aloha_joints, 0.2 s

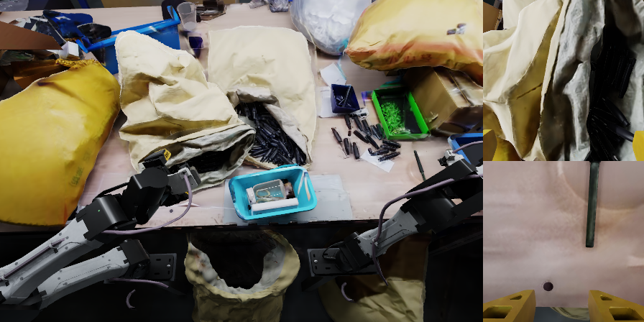R joints -67 104 80 -59 -16 -67, 188 -623 98, 31 2 -95, 2 -100 -1, 31. L joints -55 41 45 -40 -31 37, 208 170 246, 83 -26 -50, -56 -39 -73, 84. Camera -163 -10 926, 50 0 -87, -3 -100 -2
[-0.952, 0.712, 0.778, -0.694, -0.539, 0.644, 0.89, -1.167, 1.823, 1.393, -1.028, -0.287, -1.161, 0.33]

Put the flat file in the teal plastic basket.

[-0.952, 0.712, 0.778, -0.694, -0.539, 0.644, 0.89, -1.182, 1.879, 1.455, -1.021, -0.297, -1.130, 0.33]
